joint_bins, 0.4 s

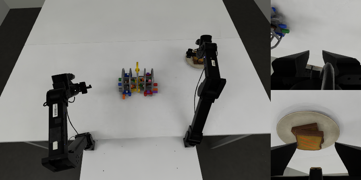R joints -13 128 123 -56 5 6, 534 -421 75, 48 -16 -86, 32 95 0, 84. L joints 12 60 65 -57 15 0, 270 305 174, 64 -15 -75, -1 98 -20, 32. Camera -170 9 908, 49 0 -87, -3 -100 -2

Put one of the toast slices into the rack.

124 133 133 128 129 134 245 128 128 128 128 128 127 95
